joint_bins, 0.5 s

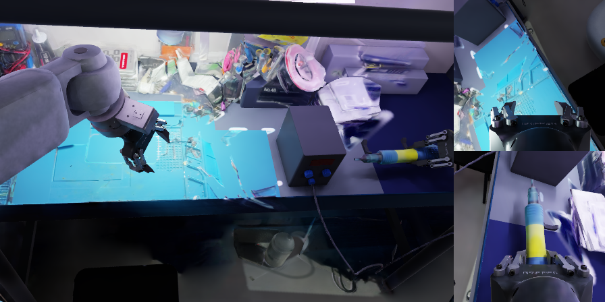R joints 37 34 -122 60 43 37 -34, 563 -453 55, 37 48 -80, 91 1 42, 36. L joints -26 -29 75 -96 -14 0 56, 519 185 129, 18 -40 -90, -81 46 -37, 70. Camera -4 212 864, 58 -19 -80, -12 -98 14

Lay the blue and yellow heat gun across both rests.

101 142 157 98 135 129 113 0 128 128 128 128 128 128 128 176
